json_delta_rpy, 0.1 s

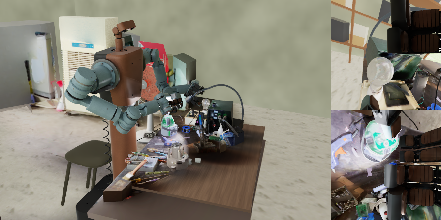R 235 184 123, 19 -21 -96, -36 -92 13, 14, tips -71 -80 101, -70 -102 106, -48 -113 105, -14 -82 62, 5 -92 52. L 366 419 144, 80 2 -60, 32 -86 40, 147, tips -81 47 121, -118 210 87, -92 222 82, -12 82 61, 8 92 53. Camera 862 -1613 842, -32 88 -34, 94 34 0

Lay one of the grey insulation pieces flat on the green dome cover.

{"right": {"position": {"x": -2.0, "y": 0.6, "z": 5.9}, "rotation": {"roll": 0.2, "pitch": 0.2, "yaw": 0.2}, "grip": 0.20, "thumb": {"thumb_x": -0.2, "thumb_y": 1.6, "thumb_z": 1.7}, "index": {"index_x": -1.8, "index_y": -4.2, "index_z": 2.5}, "middle": {"middle_x": -1.7, "middle_y": -4.4, "middle_z": 2.2}}}
